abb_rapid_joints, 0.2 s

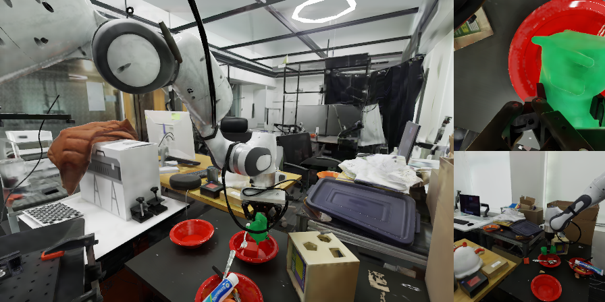R joints -15 65 18 -79 -25 140 -29, 709 -6 114, 1 0 -100, -65 76 -1, 45. Camera 232 -478 533, 56 80 -20, 82 -57 -1
MoveAbsJ [-15.1,64.6,17.9,-78.5,-24.8,140.5,-29.5], vmax, fine, tool0;
g_MoveTo 45.4;

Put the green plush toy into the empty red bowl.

MoveAbsJ [-13.7,56.9,17.9,-90.7,-25.5,144.3,-23.4], vmax, fine, tool0;
g_MoveTo 5.3;
